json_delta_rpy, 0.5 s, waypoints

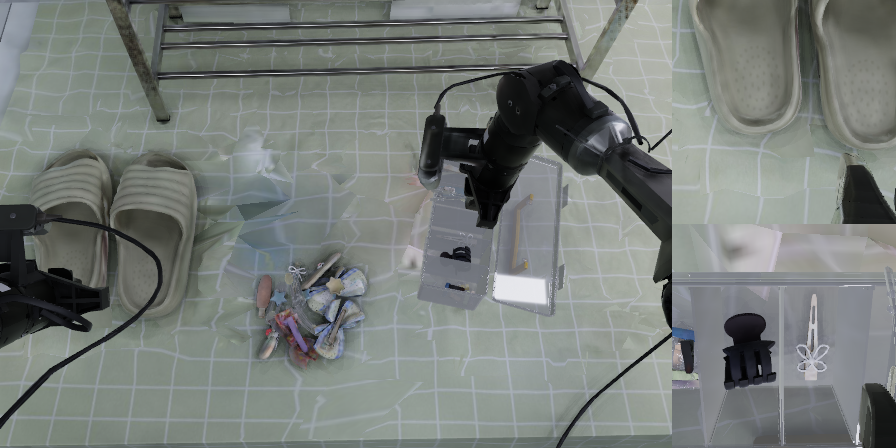R 388 -134 85, 6 5 -100, 98 -19 5, 9. L 237 336 168, 50 0 -86, 2 -100 1, 20. Camera 9 49 761, 45 0 -89, -1 -100 0

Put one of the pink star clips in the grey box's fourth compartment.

{"right": {"position": {"x": 2.4, "y": -13.8, "z": 15.2}, "rotation": {"roll": -0.2, "pitch": -1.5, "yaw": -1.3}, "grip": 0.05}, "left": {"position": {"x": -0.1, "y": 0.0, "z": 0.3}, "rotation": {"roll": 0.1, "pitch": 0.0, "yaw": 0.0}, "grip": 0.19}}
